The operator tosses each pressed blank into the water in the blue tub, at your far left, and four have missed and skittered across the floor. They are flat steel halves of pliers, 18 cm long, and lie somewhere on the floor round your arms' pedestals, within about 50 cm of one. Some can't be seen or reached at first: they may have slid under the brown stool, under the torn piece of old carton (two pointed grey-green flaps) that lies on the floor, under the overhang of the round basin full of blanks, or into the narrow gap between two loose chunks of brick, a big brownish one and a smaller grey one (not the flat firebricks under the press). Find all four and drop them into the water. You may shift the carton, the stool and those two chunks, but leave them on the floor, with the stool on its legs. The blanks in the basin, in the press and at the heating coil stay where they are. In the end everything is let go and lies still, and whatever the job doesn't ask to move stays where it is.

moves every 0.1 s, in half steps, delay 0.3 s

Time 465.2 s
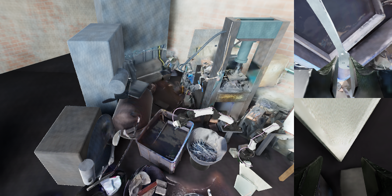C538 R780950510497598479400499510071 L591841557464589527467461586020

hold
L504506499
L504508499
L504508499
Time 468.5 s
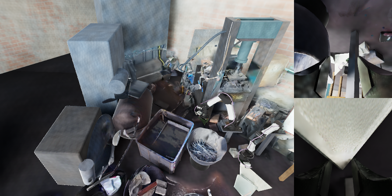C538 R783957511498598482400500509035 L679866588496599485576513564052

R479442485511502504490 L571548473479550497500
R477448485509502503490 L559546464479542497500
R480458487 L539536462480530499500
R482466489 L522526462482522501500
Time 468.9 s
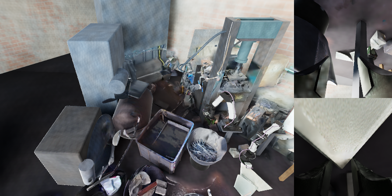C538 R784953511497599488400498508034 L697873589493598482593513535052

R482468489 L507516467484514500500
R482468489 L501512465484508502500
R482468491 L498510464484506500500
R482468489 L500510462482506501500
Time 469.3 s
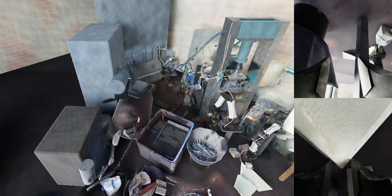C538 R784952511497599490400498508034 L703876589492598481596513524052

R478472487 L500510462482506501500
R480482489 L502508459482506501500
R487492492 L501506465484506500500
R491496493 L500502476488504500500
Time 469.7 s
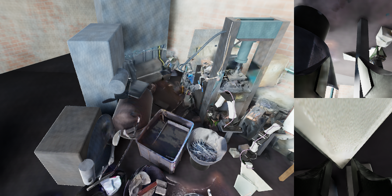C538 R784949511497600492400498508034 L702877589491598481596513524052

R493498495 L498500488492502499500
R493498495 L501498494
R493498495 L501496496
R493500495 L502496498
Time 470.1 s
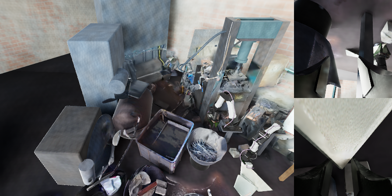C538 R783948510497600492400498508034 L702878585490596475597515521052

R493500495
R495500495
R497500494 L499498504
R497500496
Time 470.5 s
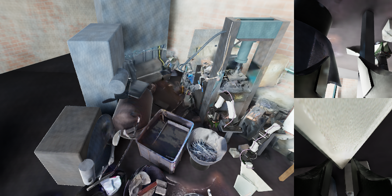C538 R783948510497600492400498508034 L703878584491596474597515520052

R497500496
R497500496
R497500496
R497500496
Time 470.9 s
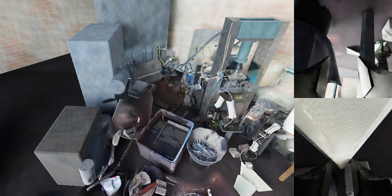C538 R783948510497600492400498508034 L702878584491596474597515520052

R497500496
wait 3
R495500495
R491500491
R481500483498496500490
R470500474498494500490
R458500466498490500490
R460500464500488500490
R464502463502484498490
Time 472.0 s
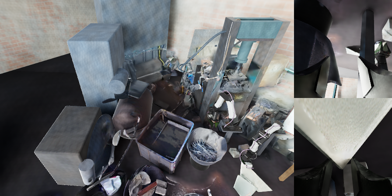C538 R779948507495599490400496509033 L702878584491596474597515520052

R470504464503482495490
R475506468505482493490
R484512474507480491490
R495520483508480489490
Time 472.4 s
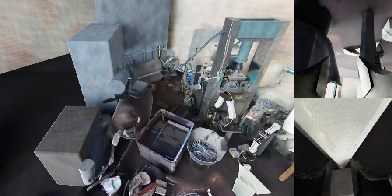C538 R770947501492599487400493507032 L702878584491596474597515520052

R504528487510478486490
R513542494510478484490
R525554502509478482490
R543554516509482480490
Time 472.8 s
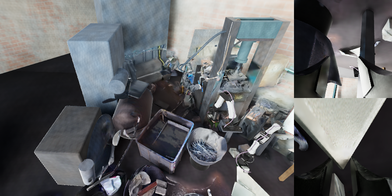C538 R757943490489598484401489502031 L702878584491596474597515520052

R549558519509482480490
R547558519507482481490
R543558518505482481490
R544558520505482481490
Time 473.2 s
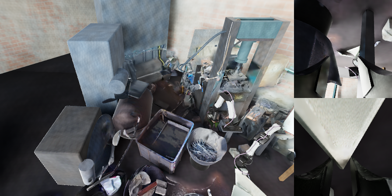C538 R753945487490598483401490500031 L702878584491596474597515520052

R546556523505482483490
R548558525503484483490
R553556526503484483490
R553558526503486481490
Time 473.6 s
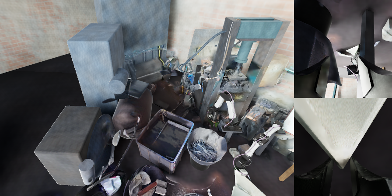C538 R751948485492598481400491497030 L702878584491596474597515520052

R552558524503486481490
R555554526503486483490
R559552527503488483490
R561550529503488483490
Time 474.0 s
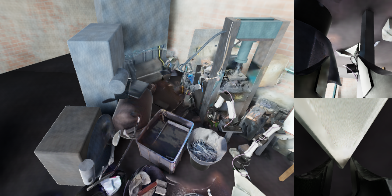C538 R749950485493598479400492495030 L702878584491596474597515520052

R561550529503488483532
R561548527503488483532
R561548529505488483529
R560548537510488486500
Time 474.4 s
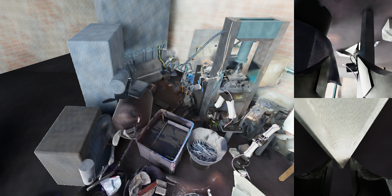C538 R749951484494597477400492495046 L702878584491596474597515520052

R561548541512490486500
R555538538512492488500
R535522527509496493500
R516508514506500497500
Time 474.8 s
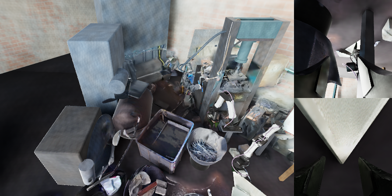C538 R754955485498597477401496490061 L702878584491596474597515520052

R517508516505502495500
R517508516505502495500
R515508516505502495500
R516508514505500495500
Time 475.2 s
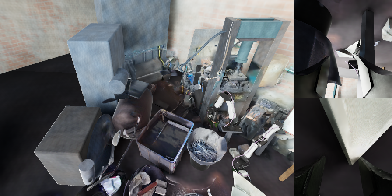C538 R755956486500597478401497489062 L702878584491596474597515520052

R516508514505500495500
R516508512505502495500
R516508514505502495500
R514508512506502497500
R514508512506502497500
R514508512506502497500
R514508514506502497500
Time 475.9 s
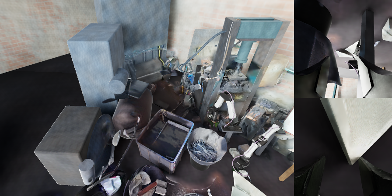C538 R755956486500597478401497489062 L702878584491596474597515520052

R514508512
R514508512
R514508512
R512506512
R512506512
R512498512
R512490510
R512474510 L514508496500508500500
R509458507 L525514492498514498500
R505432495502500498500 L552528484495528495500
R490412477498498500500 L573540474491540491500
R481392444493490507500 L596554465490556485500
R451372396487484518500 L607564461491566483500
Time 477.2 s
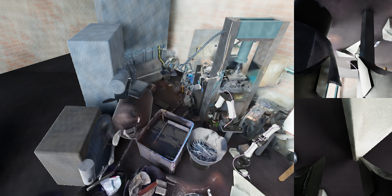C538 R762955491505599484401504488062 L705879584490596473598514515052

R452364350482470525500 L615570458495574479500
R469372329482462527500 L619574457496578476500
R514398328481458521500 L613576456500580472500
R545422335482456517500 L607574449497578470500
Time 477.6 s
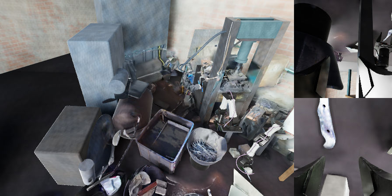C538 R775945489516598492403514479062 L725889576486593467596505473052

R565436342480456515500 L593570437495576470500
R570438339476456514500 L586566430491574471500
R566428326470456515500 L576564427489574471500
R564420310464456516500 L574562428486572472500
